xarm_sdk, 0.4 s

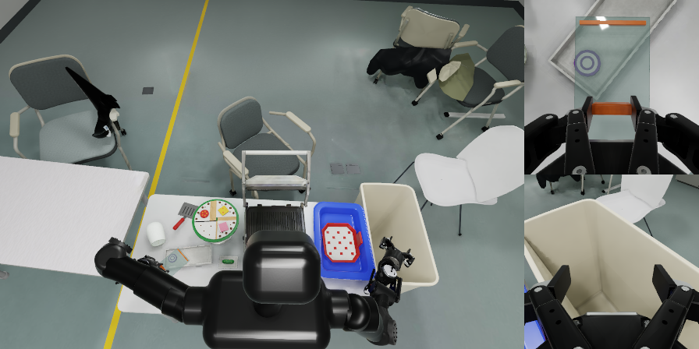R 374 -610 151, 72 -54 -44, -60 -80 -1, 87. L 198 465 77, 24 -21 -95, -64 -76 1, 44. Camera -135 25 1423, 55 2 -84, 7 -100 2
right.set_servo_cartesian([374.2, -609.6, 150.5, -179.1, -64.0, -38.1])
right.set_gripper_position(843)
left.set_servo_cartesian([198.3, 465.0, 77.4, 179.6, -18.9, -40.0])
left.set_gripper_position(432)

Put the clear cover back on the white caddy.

right.set_servo_cartesian([374.5, -609.6, 150.7, -179.0, -64.0, -38.1])
right.set_gripper_position(850)
left.set_servo_cartesian([235.0, 425.4, 78.4, 180.0, -19.2, -57.5])
left.set_gripper_position(0)
